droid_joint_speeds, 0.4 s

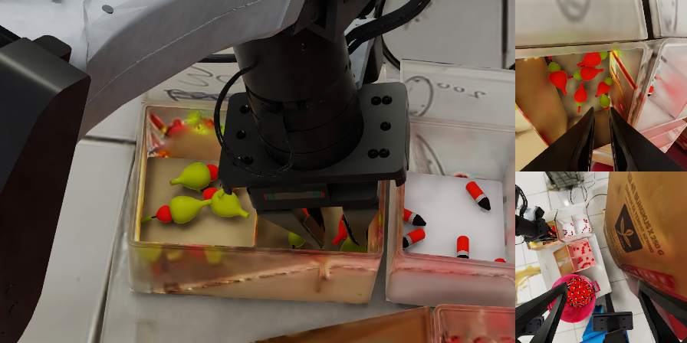R joints 15 78 98 -84 8 13, 279 -181 306, 45 -2 -89, -1 -100 1, 98. L joints -18 135 113 -63 14 -30, 444 44 43, 2 -27 -96, 20 -94 27, 22. Camera 0 -3 703, 57 13 -81, 30 -95 6

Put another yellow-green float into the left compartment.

[0.00, 0.00, 0.00, 0.00, 0.00, 0.00, 0.00, -0.02, 0.02, -0.06, 0.10, 0.00, -0.01, 0.81]
